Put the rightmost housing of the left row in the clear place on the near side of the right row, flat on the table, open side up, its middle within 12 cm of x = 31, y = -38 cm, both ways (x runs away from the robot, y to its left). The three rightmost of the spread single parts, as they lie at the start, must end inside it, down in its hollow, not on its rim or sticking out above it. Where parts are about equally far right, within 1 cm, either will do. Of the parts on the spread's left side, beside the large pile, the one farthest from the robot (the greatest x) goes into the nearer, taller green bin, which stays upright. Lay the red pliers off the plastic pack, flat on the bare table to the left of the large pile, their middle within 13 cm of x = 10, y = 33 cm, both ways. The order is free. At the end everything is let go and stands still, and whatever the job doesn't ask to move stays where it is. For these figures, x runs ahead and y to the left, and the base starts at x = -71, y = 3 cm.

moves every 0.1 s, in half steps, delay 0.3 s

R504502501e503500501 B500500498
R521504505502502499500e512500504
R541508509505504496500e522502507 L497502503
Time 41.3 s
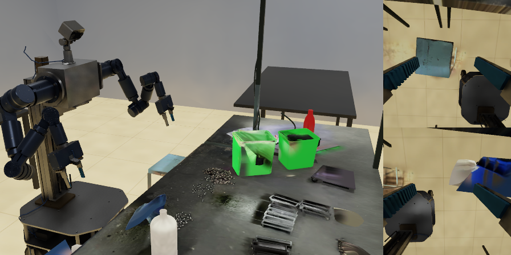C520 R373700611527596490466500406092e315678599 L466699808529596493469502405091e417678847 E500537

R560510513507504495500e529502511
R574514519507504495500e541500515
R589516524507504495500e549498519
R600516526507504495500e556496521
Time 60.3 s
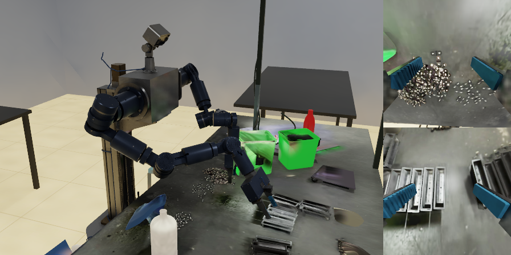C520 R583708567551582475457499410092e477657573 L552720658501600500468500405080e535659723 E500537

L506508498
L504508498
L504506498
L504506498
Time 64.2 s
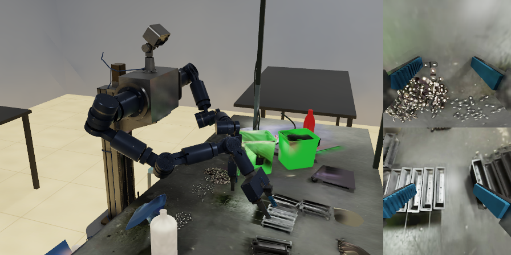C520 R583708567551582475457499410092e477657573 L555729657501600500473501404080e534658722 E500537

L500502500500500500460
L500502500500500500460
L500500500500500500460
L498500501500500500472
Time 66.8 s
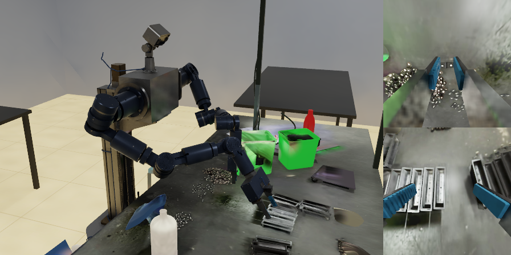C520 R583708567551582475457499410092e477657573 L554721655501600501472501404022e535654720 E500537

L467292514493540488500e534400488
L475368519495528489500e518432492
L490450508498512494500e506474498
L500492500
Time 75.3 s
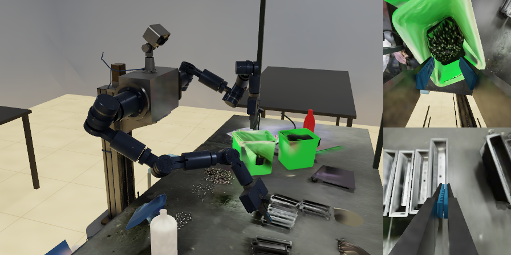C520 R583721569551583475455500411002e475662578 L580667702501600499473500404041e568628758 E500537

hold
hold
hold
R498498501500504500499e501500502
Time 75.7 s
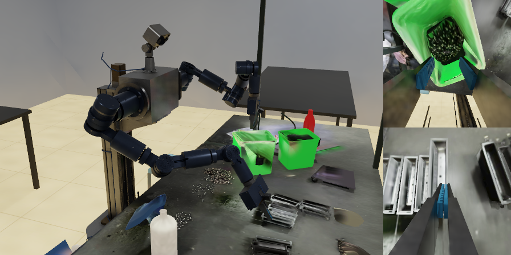C520 R583718569551582475455500411002e475661578 L580667702501600499473500404041e568628758 E500537

R489498505503512501499e502500506
R479494511507522501499e503498512
R471490514510532502499e507496517
R463486515510540502499e508494520
R459482515509544501499e507494523
R457478516508546499499e507494523
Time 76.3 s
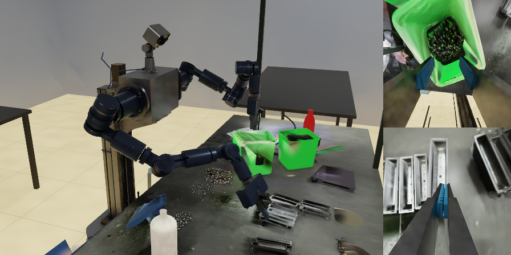C520 R579717569546584471443503418002e476661579 L580667702501600499473500404041e568628758 E500537

R455476517506546498499e507492523
R458476513503542497499e507492523
R463478511501536497499e506494519
R472482510501528497499e506494515
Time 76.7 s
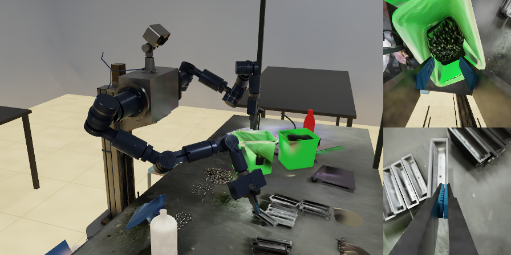C520 R569713572534586463418508443002e477659584 L580667702501600499473500404041e568628758 E500537

R483488507501516497499e503498507
R494494500e502500504
hold
hold
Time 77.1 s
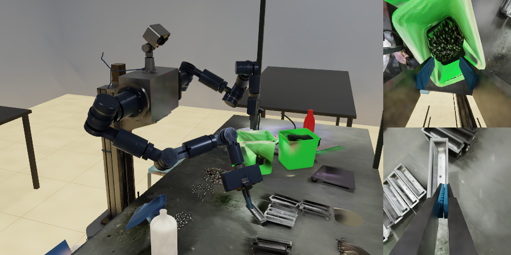C520 R562709574526586456407510466002e478658587 L580667702501600499473500404041e568628758 E500537

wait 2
R492506501499504503499e499502503
R466520506500514504499e496506510
R436534512499528509499e489516515
R411542515498538512499e488518522
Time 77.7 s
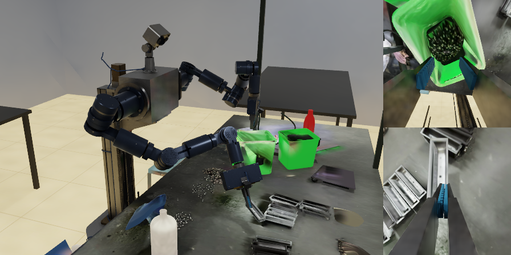C520 R562708574525586456406511467002e478658588 L580667702501600499473500404041e568628758 E500537

R399538518494540511499e483524522
R397532517491540510499e482522525
R407522517490538506499e484520524
R427514513489530505499e488514518
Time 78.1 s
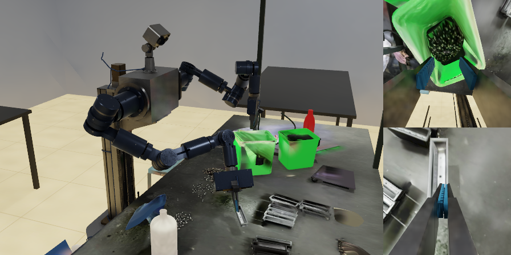C520 R546715577508586450401504491002e477661591 L580667702501600499473500404041e568628758 E500537

R456506508493516505499e492508512
R484502504e498502505
hold
hold
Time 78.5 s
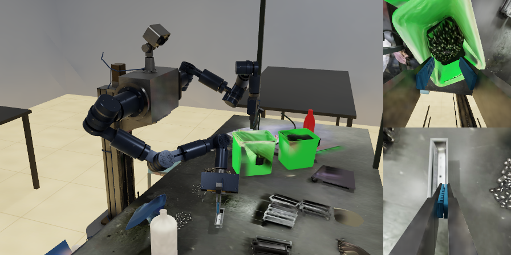C520 R529719580491582444401500516002e473665596 L580667702501600499473500404041e568628758 E500537

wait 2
R499510498
R500518500
R500520500
R500522500
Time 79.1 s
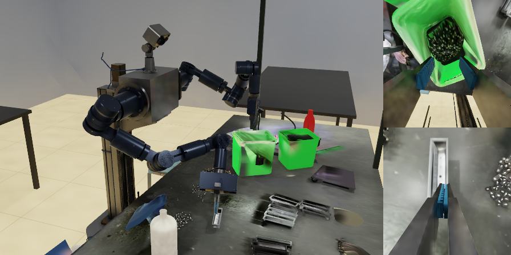C520 R528720580490582444401499517002e473665596 L581667702501600499473500404041e568628758 E500537

R500520500
R498518501
R498512501
R500504500500500500517e504496490
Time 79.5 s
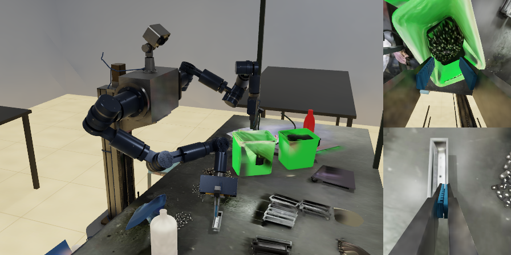C520 R528724580490582444401499517002e473665597 L580667702501600499473500404041e568628758 E500537

R500502500500500500517e504496488
R501500497500500500506
hold
hold
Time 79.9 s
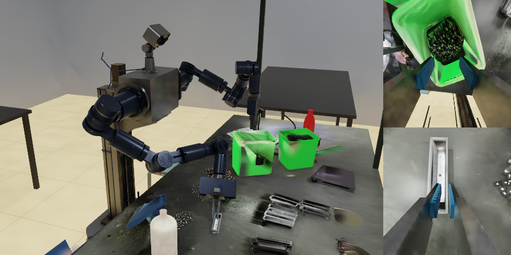C520 R527726581489582444401499517015e472666597 L580667702501600499473500404041e568628758 E500537

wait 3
R500488500
R500476500
R500476500
R500476500500500500506
R500474500500500500506
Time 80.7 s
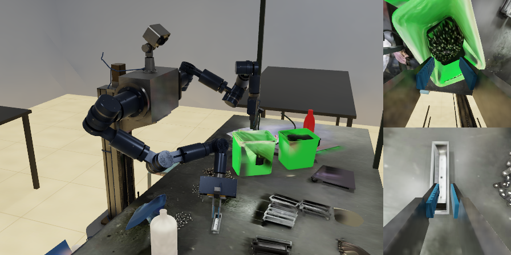C520 R528724581490582444401499517018e473665596 L580667702501600499473500404041e568628758 E500537

R500474500
R500486500
Re504496490
Re502496490
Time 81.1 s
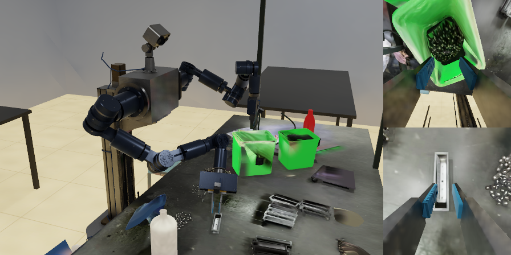C520 R528719581490582444401499517024e474664595 L580667702501600500473500404041e568628758 E500537

hold
hold
hold
R496506512504498498500e496504500
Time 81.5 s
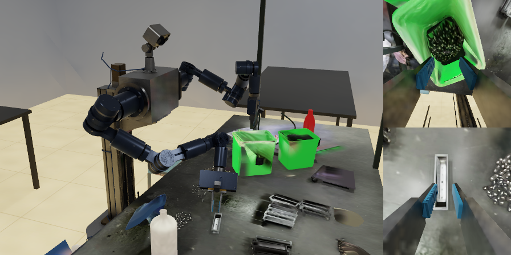C520 R527718581490582444401499517024e474663594 L580667702501600500473500404041e568628758 E500537

R491518547516498498500e488514498
R481528586533498495500e482522499
R472528615544496492500e472532494
R463518630552496494500e466536497
R457504626550496495500e464536497
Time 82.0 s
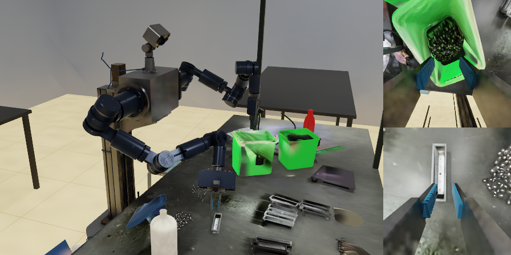C520 R526720588492587452401500516024e473665593 L580667702501600500473500404041e568628758 E500537

R456490609545496494500e466532497
R461484583535498496500e472526496
R476490547521500498500e484514498
R492496516508498499500e493506499
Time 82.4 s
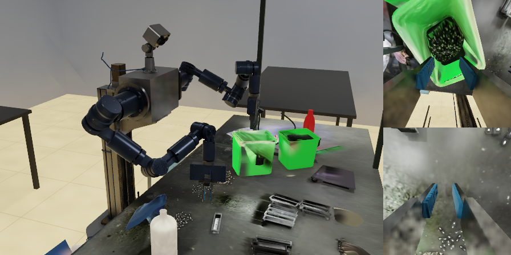C520 R519722615498599487401500513024e467672593 L581667702501600500473500404041e568628758 E500537

hold
hold
hold
hold
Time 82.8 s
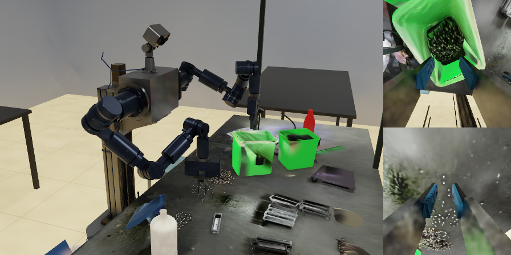C520 R514720624500600500401500512024e463675592 L581667702501600500473500404041e568628758 E500537

R501516497e497504497
R504542494e488510492
R503546492e486510493
R500522496e494504496
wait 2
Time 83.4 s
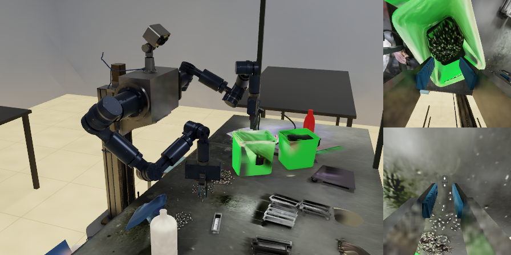C520 R515725623500600501401500512024e462676591 L581667702501600500473500404041e568628758 E500537

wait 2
R501506497
R500514496
R501514497
R500512500
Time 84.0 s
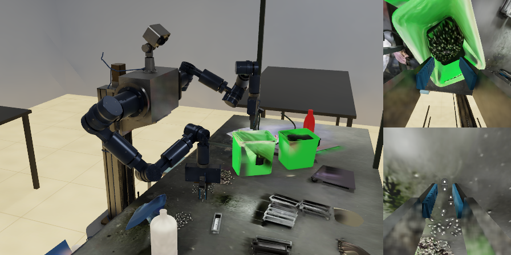C520 R515727623500600501401500512024e461677591 L581667702501600500473500404041e568628758 E500537

R500508500
R499504498
R499502498500502500482
R500502500500502500482
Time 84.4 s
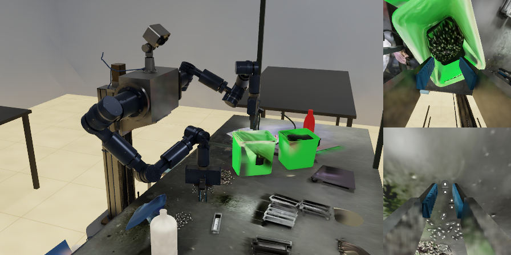C520 R515729623500600501401500512024e460677590 L581667702501600500473500404041e568628758 E500537

hold
R501500497
hold
hold
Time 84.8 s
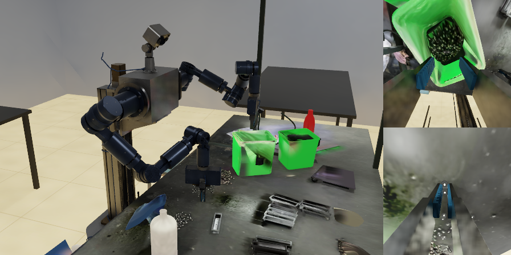C520 R515729623500600501401500512008e460678590 L581667702501600500473500404041e568628758 E500537

R500488500
R500476500
R500476500
R500476500
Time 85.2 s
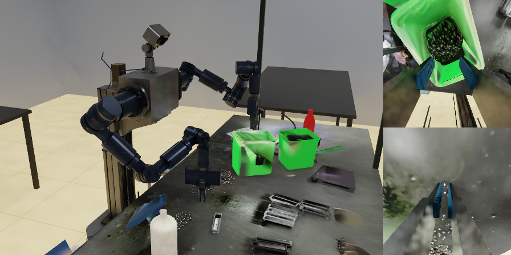C520 R515729622500600501401500513008e459677590 L581667702501600500473500404041e569628757 E500537

R500474500
R500474500
R500486500e511490491
Re507494491
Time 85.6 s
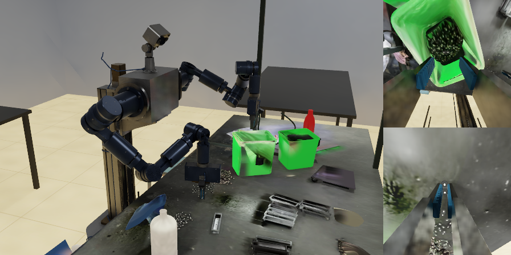C520 R514725621499600500401499513008e461676590 L581667702501600500473500404041e568628757 E500537

hold
hold
hold
R506498489e503498497
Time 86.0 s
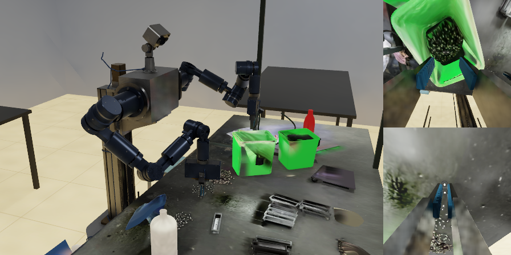C520 R514722622499600501401499513008e463675589 L581667702501600500473500404041e568628757 E500537

R525498455e504496488
R543496411499504498500e505496476
R550494375497506497500e506494467
R546494355e506494463
R534498349e505492461
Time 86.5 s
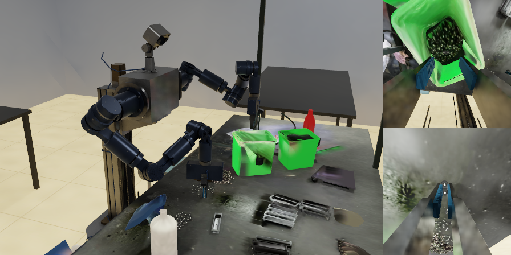C520 R518721615500600501401500513008e463675587 L581667702501600500473500404041e568628758 E500537

R518500356501504502500e504492464
R505502377e505494470
R498502408503502501500e503496477
R497502447e503496486
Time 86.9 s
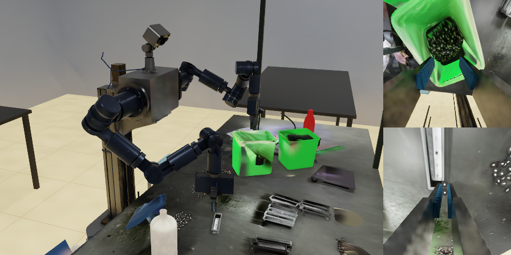C520 R527721584501600499401501514008e465673580 L581667702501600500473500404041e568628758 E500537

R499500481e502498495
hold
hold
hold
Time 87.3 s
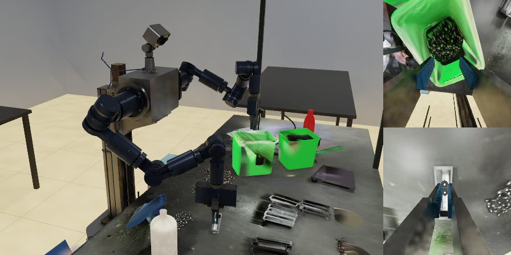C520 R527721567500600500401500516008e465672575 L581667702501600500473500404041e568628758 E500537

hold
R500506500
R500512500
R500508500
R500508500
R502510499
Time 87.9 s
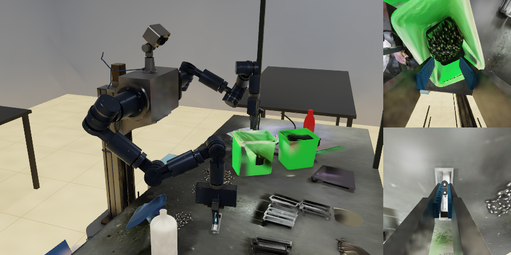C520 R527721566500600500401500516008e465672575 L581667702501600500473500404041e568628758 E500537

R500510500
R500504500
R500502500500498500511
R500500500500498500511
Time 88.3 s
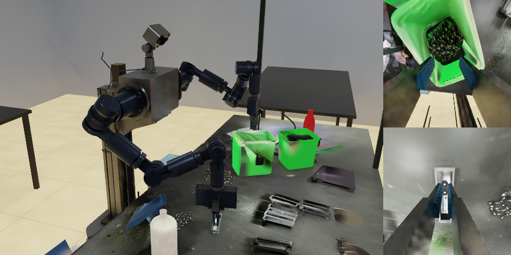C520 R527723566500600501401500516008e464673575 L581667702501600500473500404041e568628758 E500537

hold
hold
hold
hold
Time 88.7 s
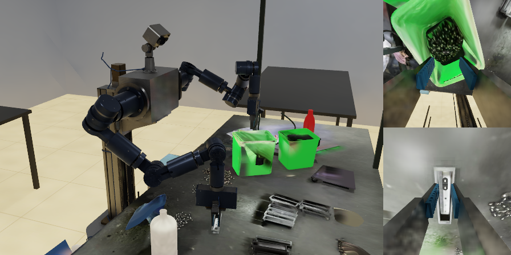C520 R527724566500600501401500515019e464673575 L581667702501600500473500404041e568628758 E500537

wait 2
R500490500500500500505
R500478500500500500505
R500476500
R500488500
hold
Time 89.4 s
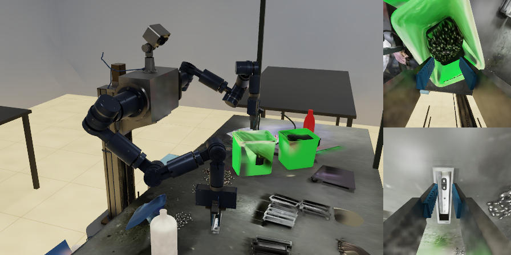C520 R527723566499600500401499515023e464673575 L581667702501600500473500404041e568628758 E500537

hold
hold
R500500515e500500506
R499502559498494501500e498504522
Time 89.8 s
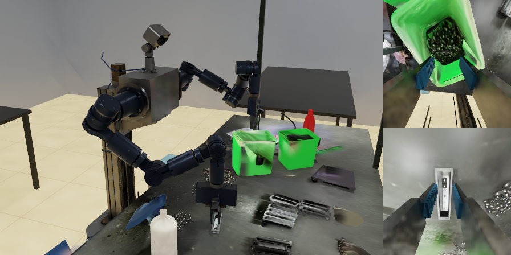C520 R527720566500600500401499515024e465672575 L581667702501600500473500404041e568628758 E500537

R494502611496486502500e497510540
R482504655498480501500e493514555
R465502681500476500500e488514564
R451500688500474500500e487512566
R442498672503476501500e487508562
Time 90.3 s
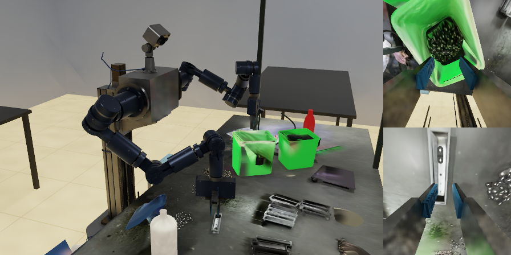C520 R526720583499600499400500509024e465673581 L581667702501600500473500404041e568628758 E500537

R444496636503480501500e489506550
R462496581502488499500e492504532
R484498528e496502510
R497500503
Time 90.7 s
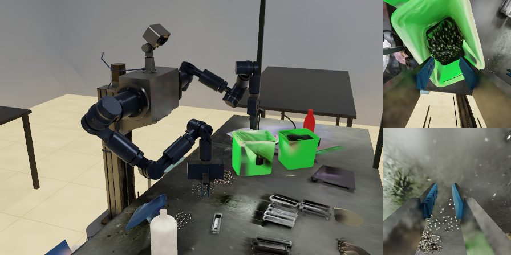C520 R515720621499600499400499492024e462675594 L581667702501600500473500404041e568628758 E500537

hold
hold
hold
R502516499500492500500e498502494
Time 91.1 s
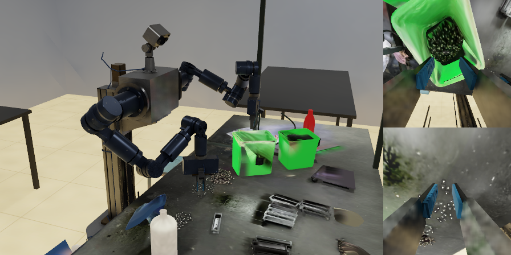C520 R512719629500600500401500488024e461676597 L581667702501600500473500404041e568628758 E500537

R505546496500480500500e491508484
R504552494500480500500e489510483
R501526497501492502500e494504492
R500504500
R502500499
hold
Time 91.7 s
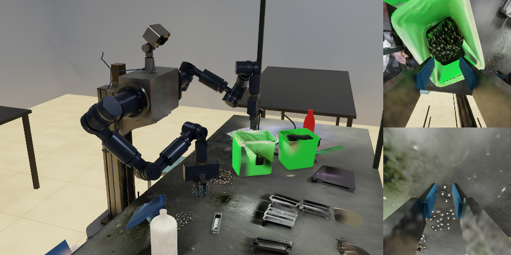C520 R513727628500600501403500477024e460677595 L581667702501600500473500404041e568628758 E500537

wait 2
R501502502
R501504502
R501504502
R501504502
